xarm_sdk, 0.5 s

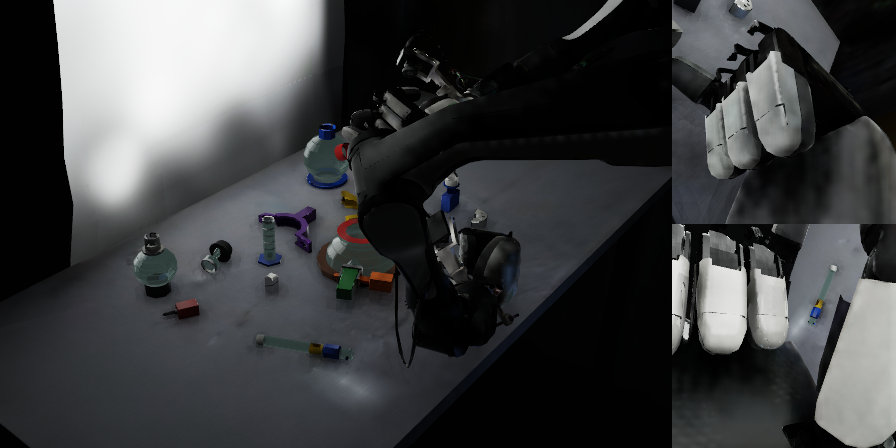R 451 79 236, 77 43 -48, 43 -90 -11, 32, tips 43 102 69, 46 45 74, 27 74 5, 40 74 -9, 51 73 -27. L 329 26 32, 65 -23 -72, -26 -96 7, 8, tips 36 -90 66, 34 -54 67, 12 -75 5, 24 -76 -10, 38 -77 -26. Camera -248 942 737, 56 -66 -51, -76 -65 0
right.set_servo_cartesian([450.7, 79.1, 235.9, -166.8, -60.4, 14.2])
right.set_gripper_position(284)
right.move_thumb(43.5, 102.5, 68.6)
right.move_index(45.6, 44.5, 74.1)
right.move_middle(26.8, 74.4, 4.5)
right.move_ring(40.3, 74.3, -8.9)
right.move_little(51.3, 72.9, -27.1)
left.set_servo_cartesian([328.9, 26.0, 32.0, 174.2, -43.3, -11.1])
left.set_gripper_position(72)
left.move_thumb(36.2, -89.6, 65.9)
left.move_index(34.4, -54.1, 67.4)
left.move_middle(12.3, -74.6, 4.9)
left.move_ring(24.2, -76.4, -9.7)
left.move_little(37.9, -77.5, -25.9)

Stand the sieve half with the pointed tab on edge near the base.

right.set_servo_cartesian([450.6, 78.9, 235.7, -166.8, -60.4, 14.1])
right.set_gripper_position(332)
right.move_index(45.6, 45.3, 73.9)
left.set_servo_cartesian([327.9, 18.9, 16.7, 172.8, -43.2, -10.4])
left.set_gripper_position(0)
left.move_thumb(36.2, -89.8, 66.0)
left.move_index(34.4, -54.0, 67.4)
